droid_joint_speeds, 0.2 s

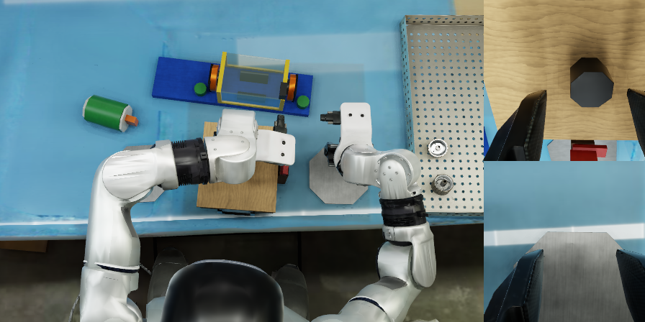R joints -51 -44 17 15 104 78 -56, 342 -174 55, 41 5 -91, 10 -99 -1, 45. L joints -104 25 -83 10 -37 75 -61, 285 9 110, 0 1 -100, -100 -3 0, 50. Camera 81 -17 955, 24 2 -97, 10 -99 0

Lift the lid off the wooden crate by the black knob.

[0.00, 0.00, 0.00, 0.00, 0.00, 0.00, 0.00, 0.47, 0.10, -0.03, 0.00, 0.03, 0.03, -0.03, 0.07, 0.41]
